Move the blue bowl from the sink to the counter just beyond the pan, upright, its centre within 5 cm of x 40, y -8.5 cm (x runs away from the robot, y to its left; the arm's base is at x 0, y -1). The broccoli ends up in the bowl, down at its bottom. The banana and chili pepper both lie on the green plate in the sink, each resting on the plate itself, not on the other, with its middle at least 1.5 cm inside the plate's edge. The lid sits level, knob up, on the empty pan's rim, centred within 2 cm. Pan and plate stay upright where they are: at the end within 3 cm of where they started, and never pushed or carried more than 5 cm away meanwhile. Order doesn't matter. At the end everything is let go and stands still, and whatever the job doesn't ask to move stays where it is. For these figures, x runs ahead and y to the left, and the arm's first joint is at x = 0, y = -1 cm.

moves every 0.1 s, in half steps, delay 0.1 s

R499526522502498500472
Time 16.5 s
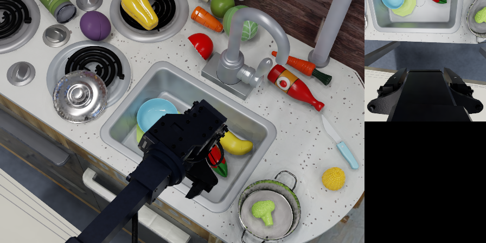C565 R499684312477597500420481557056

R493556543504496502472
R494578567506494502483
R496586582506492502500
R492594587508492503500
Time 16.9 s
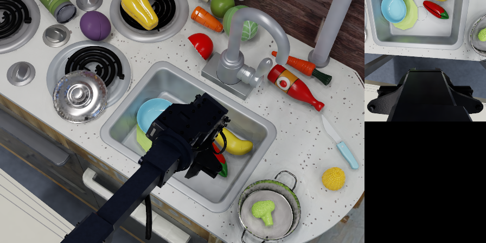C565 R501693322481598504418481554029

R490598585510492503500
R492596585512490501500
R492596585510490501500
R490598583510492501500
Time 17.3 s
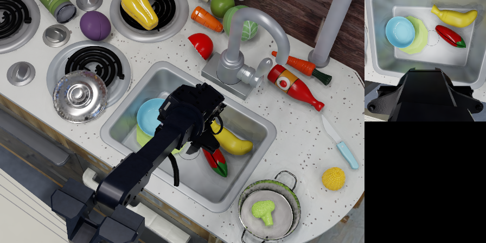C565 R501711339480597512416477549029

R489600581508492499500
R486588561504494500500
R483576545
R488544523
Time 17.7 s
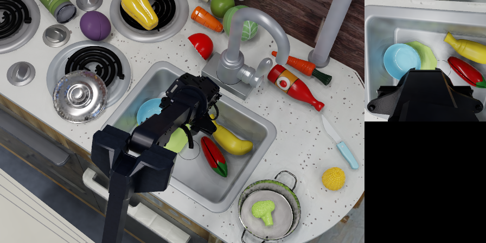C565 R501728353481597516414475545029

R491518509
R492504503
R492502503
R492502503
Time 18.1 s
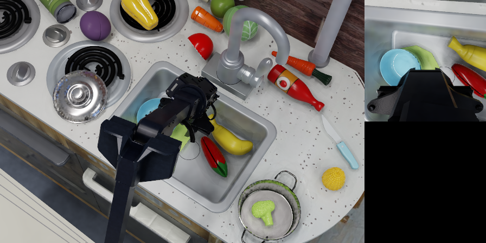C565 R501732355480597515414475545029

R494502500
R496502500
hold
hold
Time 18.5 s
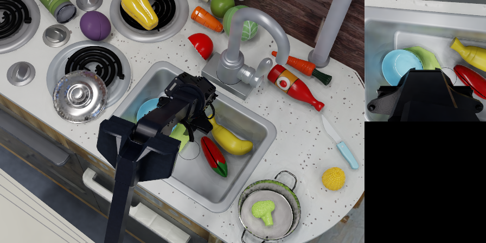C565 R500732356480597516414475544029

R492516501500498502500
R484530503
R486532503
R488526499
R494514500
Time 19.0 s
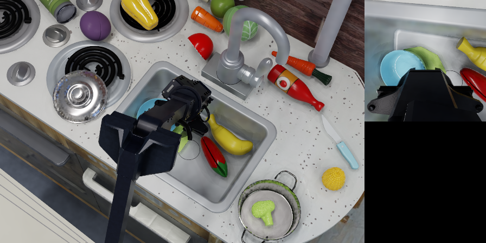C565 R498737356479596517414474543029

R500506500
hold
hold
hold
R502500500500500500471
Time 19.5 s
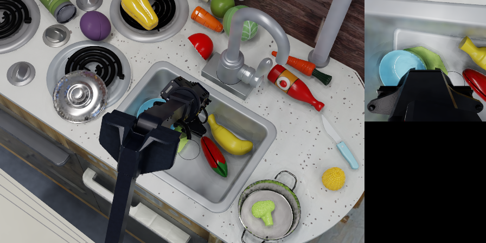C565 R497738356479596516414474543029

R500500500502500500471
R500500500500500500484
hold
hold
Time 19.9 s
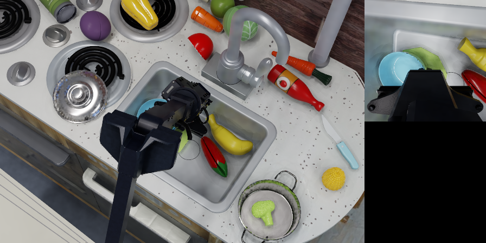C565 R498738357479596517414474543004

hold
R498480494
R497460488
R500442496
R502426506
R504452506
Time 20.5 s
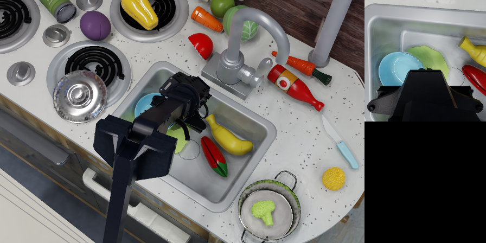C565 R497730356478596516415473544004

R504478502
R504492502
R502494500
R502494500
R502494500
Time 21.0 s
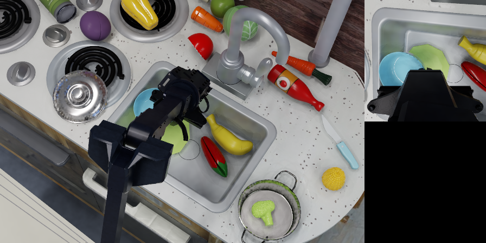C565 R497728356478596517414473544004

R502496500
R502496502
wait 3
R520484495
R539470489
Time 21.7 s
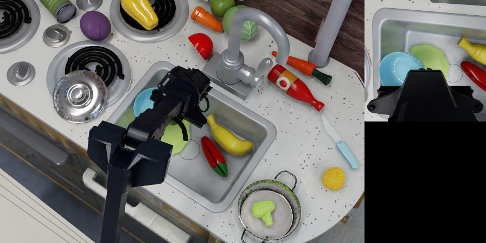C565 R497727356478596516414473544004

R579472479500502498497
R614482468498502498497
R634486461494504498497
R638486461494506498497
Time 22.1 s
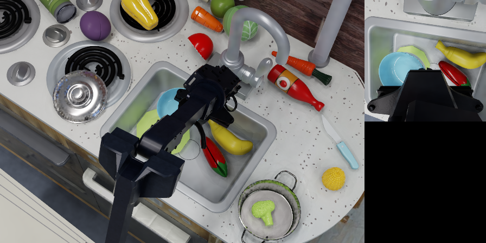C565 R511720353479596515413474542004

R636488461494504498497
R636492459494504500497
R636494459494504500497
R635498457494504500497
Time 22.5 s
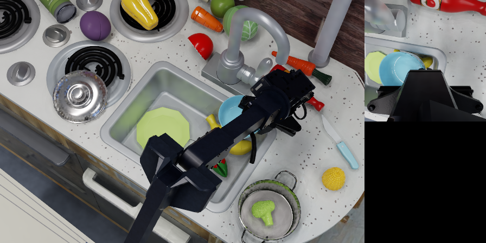C565 R537716346480597512413477544004

R608518465
R582536470
R539544481
R509546487
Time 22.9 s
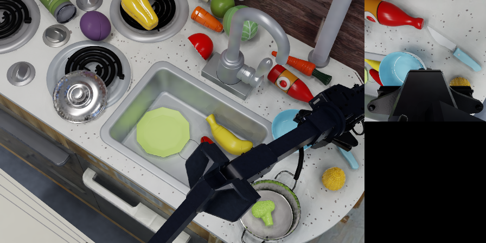C565 R556718340481598511414478546004

R499528492
R500514496
R498512496
R498512496
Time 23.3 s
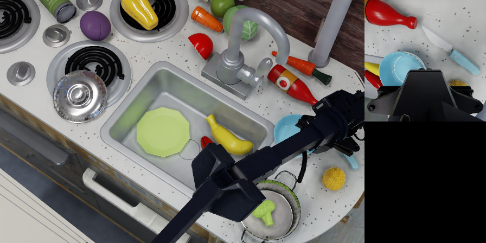C565 R556721340480598510414478546004

R500512494
R500510496
R500508496
R500506496
R500504498
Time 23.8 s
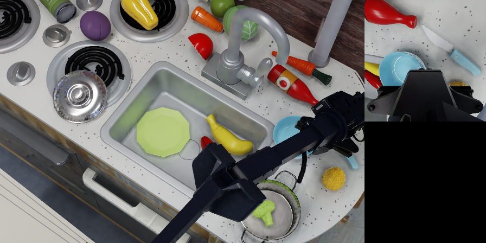C565 R556722340480597510414478546004

hold
hold
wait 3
R500498500500500498540
R500498500498500500540
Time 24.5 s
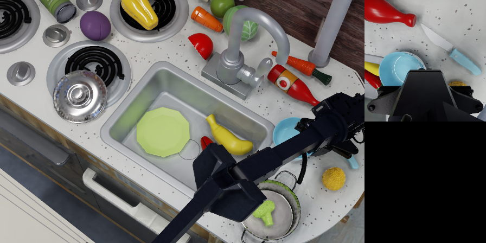C565 R556722340480597510414478546013

R500500500498500500534
R500500500500498500514
hold
hold
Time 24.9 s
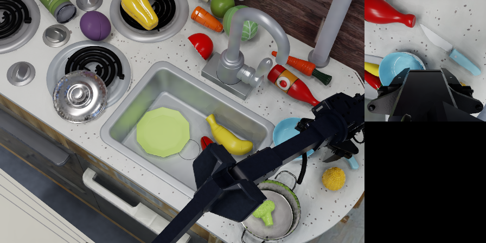C565 R556722340480598510414478546046

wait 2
R494468498500494498500
R486436499500486496500
R470438478501464492500
R459446459503444488500
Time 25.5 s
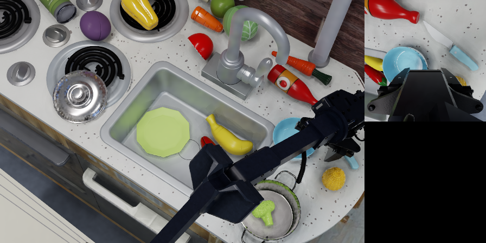C565 R555715337482598507408480535046

R450472445501438488500
R452486447501438486500
R452494447501438486500
R450498447503436486500
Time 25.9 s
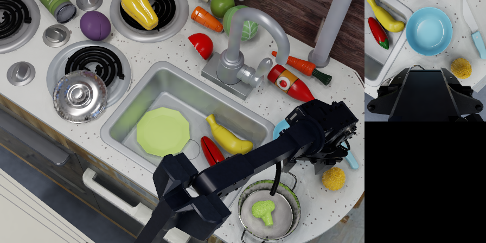C565 R547713326489599501401489490046

R448502439503438488500
R447506431501442488500
R458516447501464492500
R470522466500486496500
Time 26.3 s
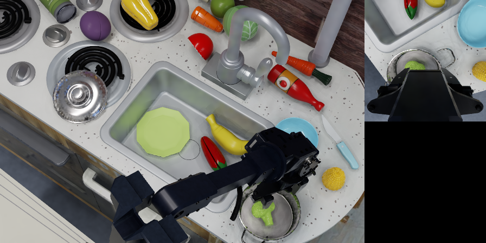C565 R537715316497600499412497452046

R487514483
R493504492
hold
hold
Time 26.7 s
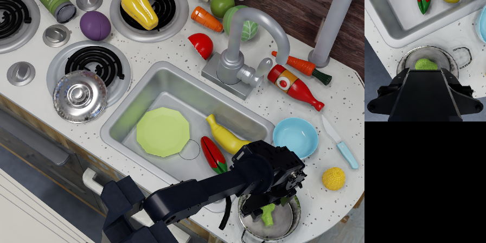C565 R535717314497600498413496451046

hold
hold
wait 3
R500522500
R498544498
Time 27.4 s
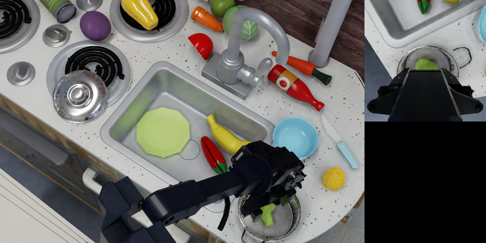C565 R535717314498600499413498451046

R496544496
R494536494
R496518498
R498508498
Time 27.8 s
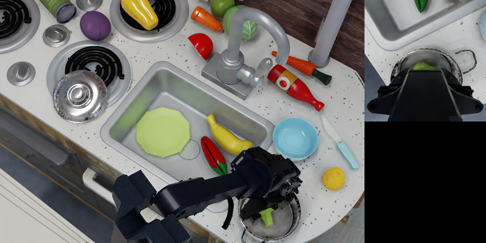C565 R535723314499600500413499451046

R498506498
R498506498
R498506498
R500502500
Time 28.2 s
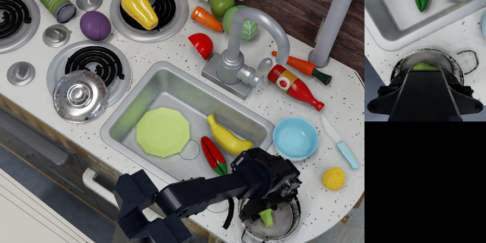C565 R535723314499600500413499451046

hold
hold
hold
R500500500502500500460
R500500500502500500460
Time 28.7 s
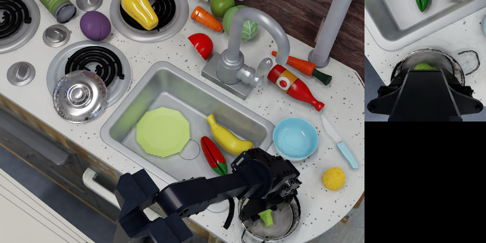C565 R535723314499600500413499450038

R500500500502500500463
R500500500500500500463
R500500500500500500463
R502478504
R504454506
R504442506
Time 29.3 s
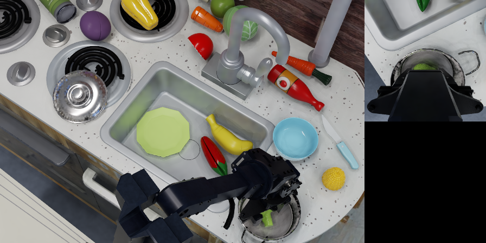C565 R534722313496600498414496450038

R505432510
R505454510
R505478508
R500492504
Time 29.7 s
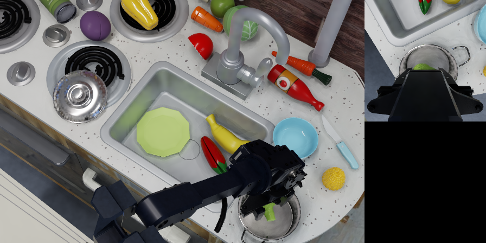C565 R534714313498600499414497450038

R500492504
R502492506
R502492506
R502494504
hold
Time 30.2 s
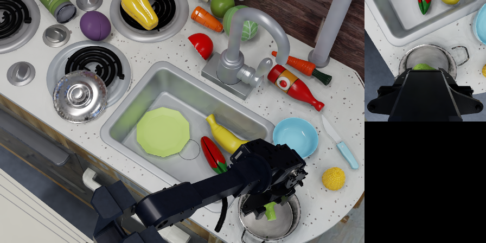C565 R535714314498600499414497450038

hold
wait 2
R505486512
R510474525
R526478560
